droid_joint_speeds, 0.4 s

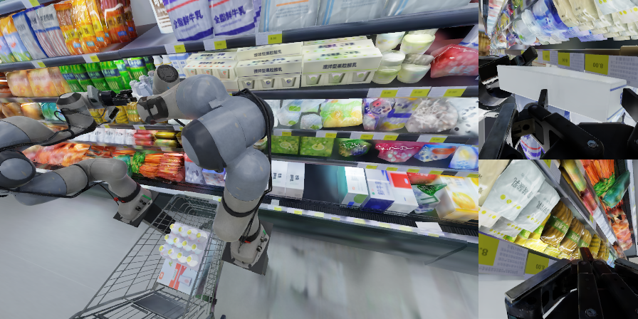R joints 85 -17 -28 -130 7 165 -18, 358 164 -17, 30 71 -64, -92 40 2, 1. L joints 12 -54 14 -157 -71 107 93, 374 301 23, 52 -83 -20, 82 55 -14, 88. Camera -230 -561 442, 55 34 -76, 33 -93 -18

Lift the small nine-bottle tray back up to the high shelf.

[-0.04, 0.00, 0.04, -0.02, -0.05, 0.01, 0.07, 0.24, 0.07, -0.12, 0.05, -0.06, 0.08, -0.09, -0.03, 0.00]
